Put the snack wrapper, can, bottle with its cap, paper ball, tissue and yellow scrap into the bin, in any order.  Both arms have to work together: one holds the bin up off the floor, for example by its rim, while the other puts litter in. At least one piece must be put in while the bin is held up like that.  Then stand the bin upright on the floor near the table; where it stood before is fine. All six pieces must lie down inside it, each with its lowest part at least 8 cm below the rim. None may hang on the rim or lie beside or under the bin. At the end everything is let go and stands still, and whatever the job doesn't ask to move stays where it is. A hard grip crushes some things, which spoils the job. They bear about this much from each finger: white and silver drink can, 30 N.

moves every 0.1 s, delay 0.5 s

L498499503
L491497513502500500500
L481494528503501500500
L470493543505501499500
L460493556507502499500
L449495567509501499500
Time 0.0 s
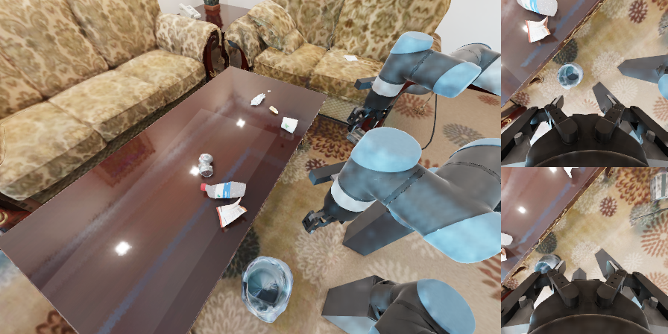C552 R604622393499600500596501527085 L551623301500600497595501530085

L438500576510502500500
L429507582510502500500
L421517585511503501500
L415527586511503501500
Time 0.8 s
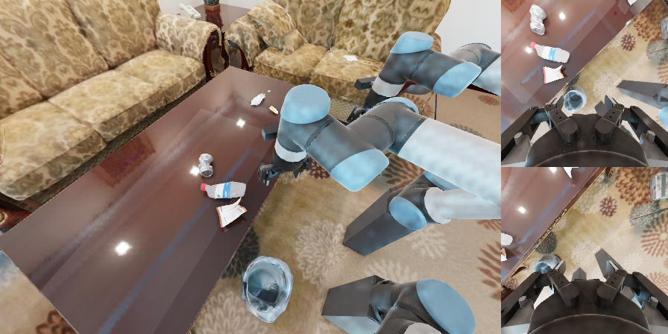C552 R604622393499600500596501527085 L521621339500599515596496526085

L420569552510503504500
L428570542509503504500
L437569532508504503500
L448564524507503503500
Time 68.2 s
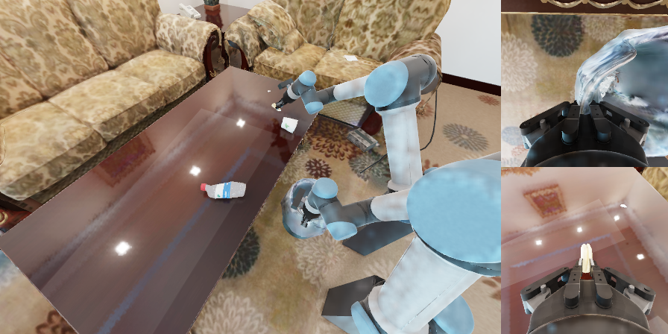C552 R544680508465585540577502564014 L564711339500600500551500586006

hold
R497498490499501500490
R491495462496502500490
R484492420491504499490
R484490378487506498490
R492490345485508496490
R499494391490505497490
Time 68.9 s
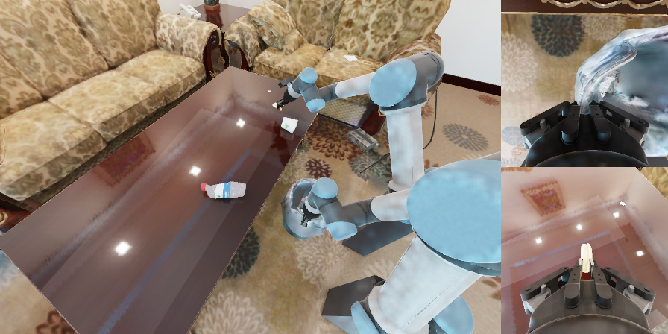C552 R545677505467586538578502563014 L564711339500600500551500586006

R512496382490506495490
R528501365489507493490
R526501379491506493490
R539504386492506493490
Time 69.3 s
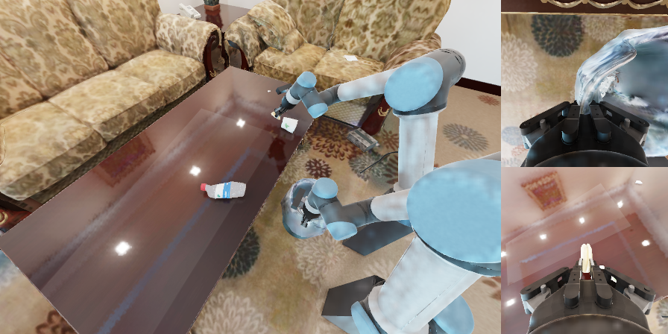C552 R541674474470591530581508557014 L564711339500600500551500586006

R555510385493507491490
R550509396494506492490
R553510415497506492490
R555512426497505493490
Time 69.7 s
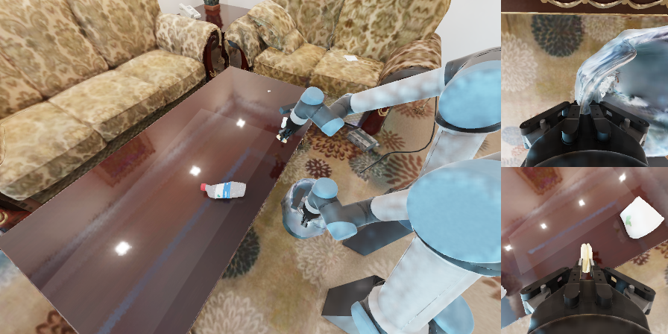C552 R546673427479596519587509549014 L564711339500600500551500586006

R569516415497506491490
R545511450499503495490
R521506478500502497490
R506502494
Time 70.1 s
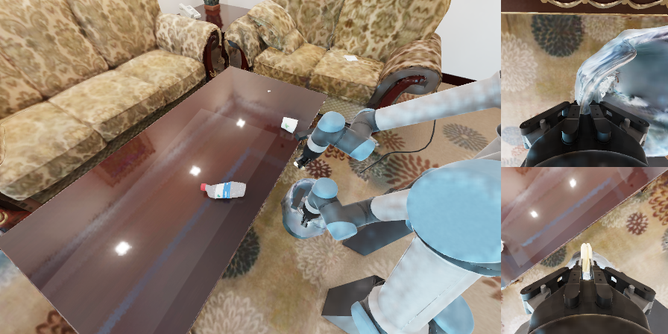C552 R562676390490599512591504542014 L564711339500600500551500586006

hold
hold
hold
hold
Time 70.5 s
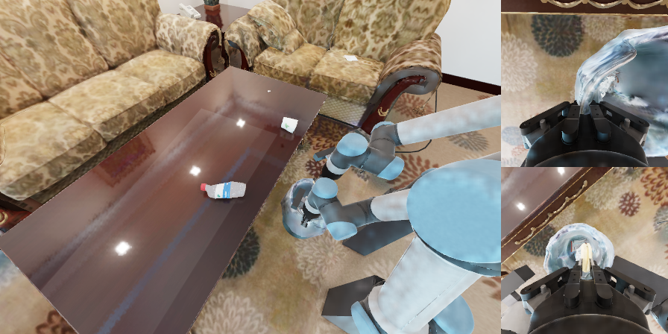C552 R581680367498599510593498537014 L564711339500600500551500586006

R498506501
R492519503498500499490
R485539506497500499490
R480558508495500499490
R481572508494500499490
R485580506493500499490
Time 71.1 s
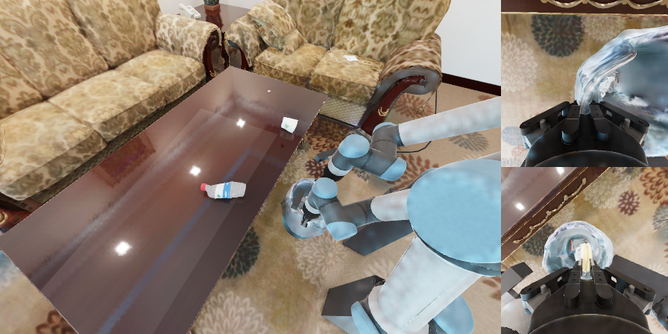C552 R581680366499599510593497536014 L564711339500600500551500586006

R491582503494500499490
R497575501495500499490
R501561499496500499490
R502540499497500499490
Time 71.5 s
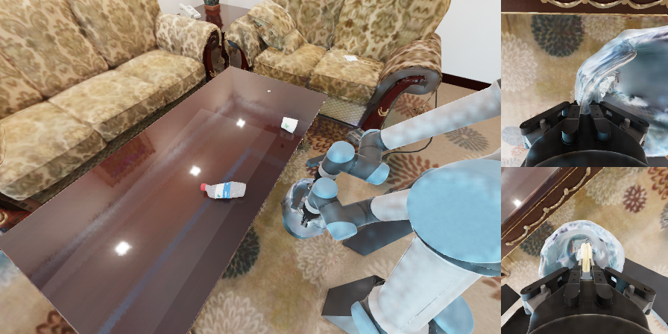C552 R576695368500600506593498536014 L564711339500600500551500586006

R501519499
R500505501
hold
hold
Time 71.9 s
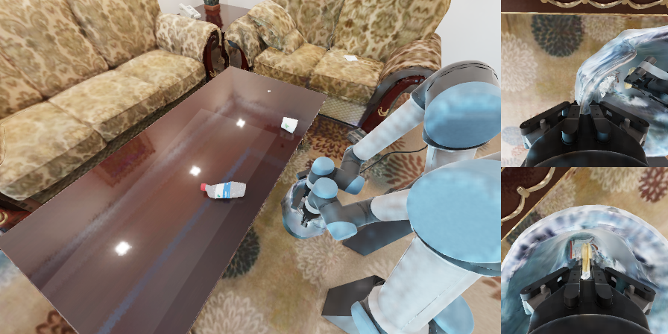C552 R573722369501600499593499537014 L564711339500600500551500586006

hold
hold
R499500501500500501520
R499499500500500500520
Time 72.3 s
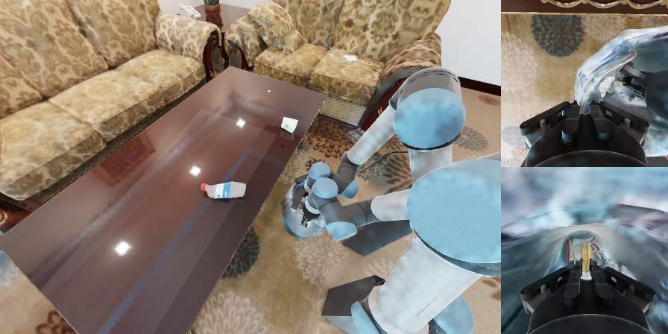C552 R574730368502600497593499537014 L564711339500600500551500586006

R499488501500500500520
R499477502501500500510
R498458503503500502500
R498449503504500502500
R501441501504500501500
R504441500504500501500
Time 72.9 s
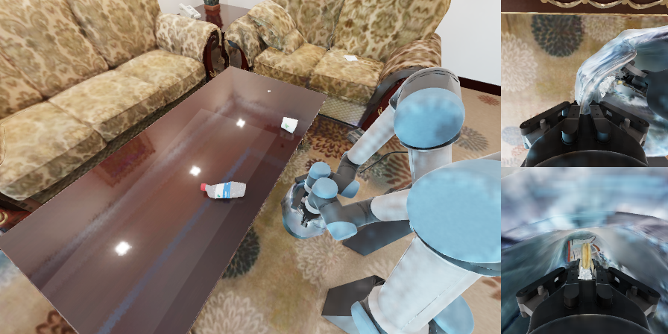C552 R574729368502600497593499537029 L564711339500600500551500586006

R509441497505500501500
R511442496505500502500
R515444493504500501500
R517445492504500501500
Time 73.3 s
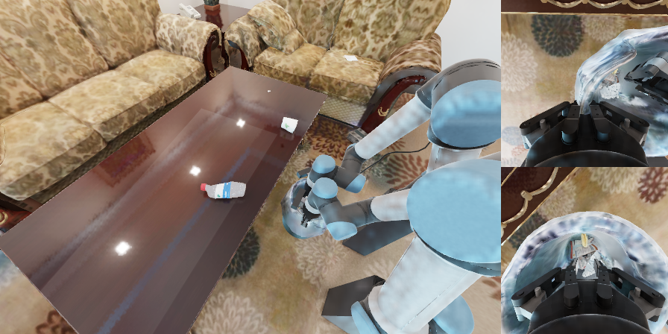C552 R573715369501600500593499537034 L564711339500600500551500586006

R511451501502496499540
R501456511501492498540
R496475512500493498540
R498489505500497499536
